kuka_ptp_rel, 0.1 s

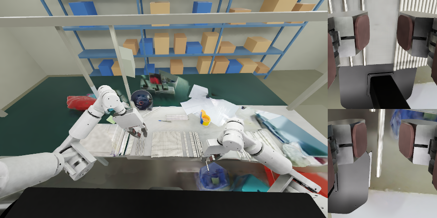R joints 124 -73 36 106 40 -111 -123, 359 -305 31, 0 0 -100, 5 -100 0, 46. L joints -120 -89 129 -100 -33 109 -55, 504 180 119, 1 -26 -97, 4 -96 26, 42. Torso joints 362. Base. Camera 63 -2 886, 69 2 -73, 2 -100 -1

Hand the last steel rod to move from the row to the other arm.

R: GRIP(45.5)
L: GRIP(48.5)
